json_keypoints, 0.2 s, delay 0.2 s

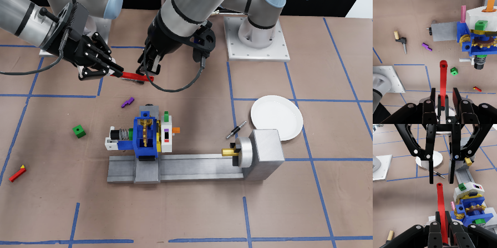R 424 -120 272, 1 73 -68, 99 -8 -8, 12. L 432 -55 301, -11 -47 -87, 99 -9 -8, 28. Camera 869 17 792, -49 6 -87, 2 100 5
{"right": {"points": [423.5, -208.0, 354.0, 408.5, -119.1, 273.3, 440.0, -121.7, 270.7]}, "left": {"points": [445.4, 1.3, 406.3, 455.5, -57.3, 299.3, 407.8, -53.1, 303.3]}}

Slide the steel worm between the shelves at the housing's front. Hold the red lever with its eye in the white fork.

{"right": {"points": [439.4, -227.9, 327.3, 424.2, -126.7, 264.0, 443.9, -124.2, 266.4]}, "left": {"points": [445.3, 1.1, 406.4, 455.4, -57.3, 299.4, 408.0, -53.1, 303.3]}}
